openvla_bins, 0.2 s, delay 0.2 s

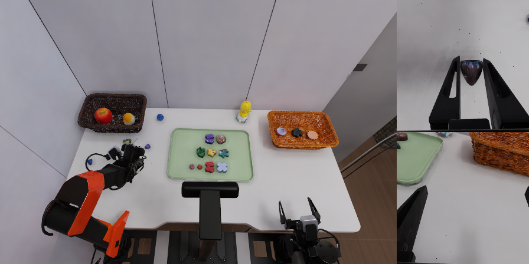R 341 248 775, -5 -79 61, 98 -15 -11, 94. L -286 141 935, -21 0 98, 75 -64 16, 21. Camera 900, 2 -56 -83

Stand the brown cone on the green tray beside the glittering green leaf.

128 128 128 128 128 128 255 142 122 130 118 136 116 0
